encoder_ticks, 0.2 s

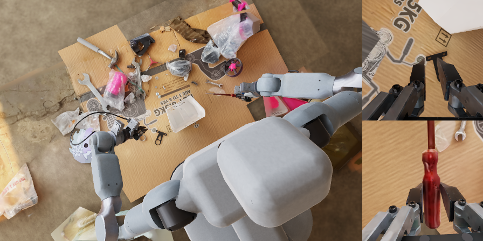R joints -66 18 -23 111 28 -39 -9, 208 -292 110, 12 14 -98, 85 -52 3, 23. L joints 68 -42 -13 -87 -4 24 67, 294 238 135, -4 -58 -82, -87 -39 32, 16. Camera 145 114 1444, 7 -5 -100, -48 -87 1
1294,2254,1786,3313,2363,1608,1944,23,2826,1573,1902,1058,2006,2317,2815,16

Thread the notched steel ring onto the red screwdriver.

1296,2255,1787,3314,2362,1609,1944,0,2825,1574,1899,1060,2004,2315,2815,15
